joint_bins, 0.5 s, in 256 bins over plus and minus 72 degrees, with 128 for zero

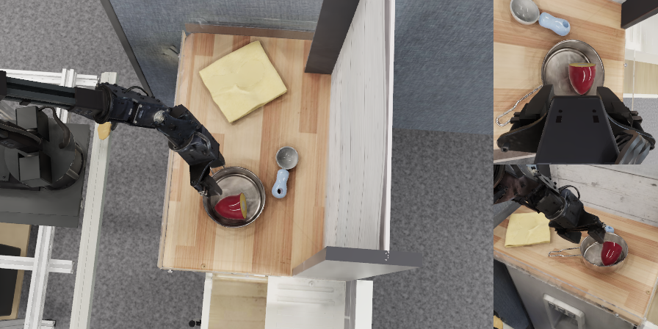R joints 13 -9 52 -47 31 40, 261 -15 80, 45 -33 -83, 6 -92 40, 49. Camera 325 -188 959, -2 22 -98, 100 8 0

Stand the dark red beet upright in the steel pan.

123 131 131 111 118 140 218
